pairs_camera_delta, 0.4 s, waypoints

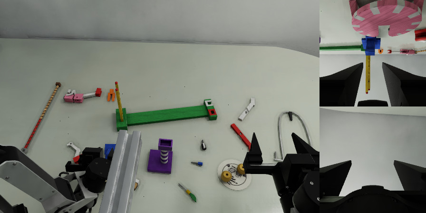R 269 73 594, 4 -71 70, -100 0 6, 88. L -159 130 742, 5 -41 91, -100 -4 4, 35. Camera 708, 0 -67 -75

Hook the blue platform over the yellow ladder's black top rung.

L: position x=+5 y=+4 z=-6 rotation rx=+0.6 ry=-1.6 rz=-1.2 grip=-1
